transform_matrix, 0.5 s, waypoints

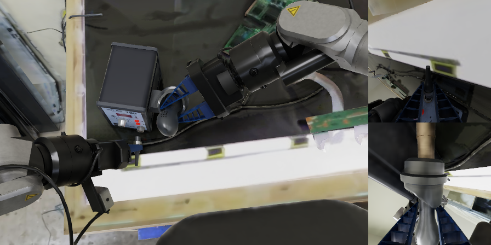R 364 20 126, -21 86 -47, -70 -47 -54, 31. L 327 108 27, 22 -60 -77, 22 80 -56, 16. Camera 141 18 720, 32 -3 -95, -11 -99 0
right matrix: 0.681 -0.701 -0.213 0.364 -0.216 -0.469 0.856 0.020 -0.700 -0.537 -0.471 0.126; gripper: 0.031
left matrix: -0.951 0.218 0.217 0.327 0.047 0.800 -0.598 0.108 -0.304 -0.558 -0.772 0.027; gripper: 0.016

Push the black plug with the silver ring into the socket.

right matrix: 0.681 -0.702 -0.210 0.364 -0.219 -0.468 0.856 0.019 -0.699 -0.537 -0.473 0.126; gripper: 0.056
left matrix: -0.951 0.220 0.217 0.327 0.049 0.801 -0.597 0.108 -0.305 -0.557 -0.772 0.027; gripper: 0.000
